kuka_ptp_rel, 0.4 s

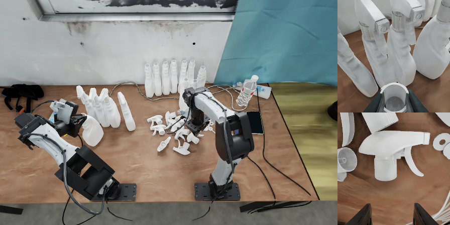R joints 19 100 74 -75 5 -23, 257 -159 96, -15 -15 -98, 67 -74 1, 40. L joints 55 74 63 -62 58 73, 258 352 235, 78 -36 -51, -43 -90 -2, 20. Camera -153 -7 899, 55 -1 -84, -1 -100 1

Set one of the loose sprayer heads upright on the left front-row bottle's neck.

R: PTP_REL {A1 0.33, A2 0.71, A3 -2.03, A4 2.75, A5 -0.06, A6 0.32}
L: PTP_REL {A1 0.22, A2 0.43, A3 -1.68, A4 1.80, A5 0.35, A6 0.35}
L: GRIP(0.0)
